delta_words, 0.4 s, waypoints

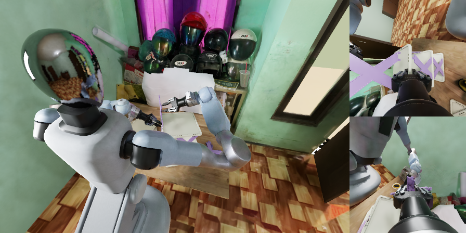R -81 590 752, -87 46 19, -13 -58 80, 31. L -94 765 778, 83 56 -2, -56 82 -11, 18. Camera 1134, 0 66 75, 100 0 0

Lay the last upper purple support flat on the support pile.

R up 10 near 1 tipaway 0 close 31 L right 2 up 34 near 1 tipright 1 close 18
